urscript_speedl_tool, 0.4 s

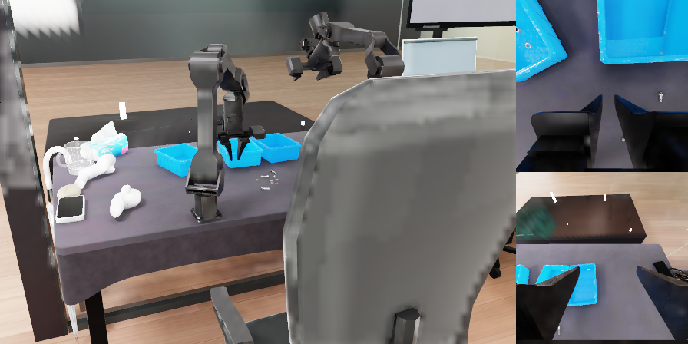R 165 251 1564, -28 66 70, 93 1 36, 85. L -71 463 1358, 1 100 5, 97 -2 26, 18. Camera 521, 0 35 94, 100 0 0

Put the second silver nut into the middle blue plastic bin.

speedl(in_tool([0.000, 0.000, 0.000, 0.00, 0.00, 0.00]), a=5) # right
rq_move(2) # right
speedl(in_tool([-0.147, 0.122, 0.050, 0.02, -0.11, 1.07]), a=5) # left
rq_move(200) # left
